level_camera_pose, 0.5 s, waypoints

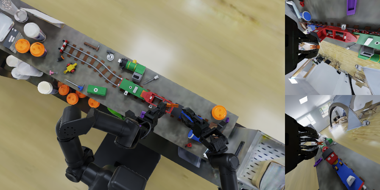R 212 1200 1, -56 56 61, -5 71 -70, 37. L 129 1237 37, 61 58 54, 1 -69 73, 16. Camera 1438, 0 100 8, 100 0 0
R553800250444556561495571430037 L532809259561558554501431573016

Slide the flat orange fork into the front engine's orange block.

R553800250444556561495571430038 L513809257546568557467454582000
